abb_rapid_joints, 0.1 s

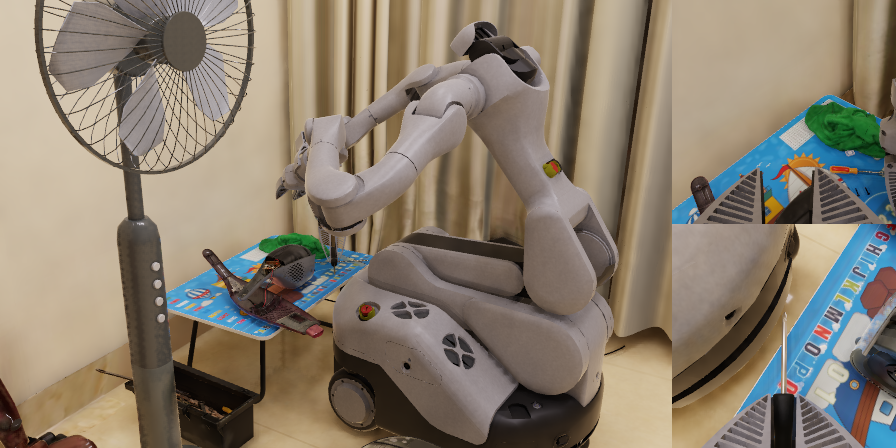R joints 35 -24 -123 -67 31 8 60, 460 -39 63, -25 27 -93, 79 61 -4, 15. L joints 50 65 1 -148 -87 58 32, 497 124 293, 72 -36 -60, -55 -82 -16, 38. Camera -689 1515 875, 56 -76 -34, -81 -59 0
T_ROB_R: MoveAbsJ [35.4,-24.1,-122.5,-67.0,30.9,8.0,60.0], vmax, fine, tool0;
T_ROB_R: g_MoveTo 15.4;
T_ROB_L: MoveAbsJ [50.1,65.2,1.1,-148.3,-86.6,57.6,32.4], vmax, fine, tool0;
T_ROB_L: g_MoveTo 38.2;

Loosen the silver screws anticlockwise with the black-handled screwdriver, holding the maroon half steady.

T_ROB_R: MoveAbsJ [38.8,-25.7,-122.5,-72.6,36.2,-4.5,59.8], vmax, fine, tool0;
T_ROB_R: g_MoveTo 0.0;
T_ROB_L: g_MoveTo 40.1;
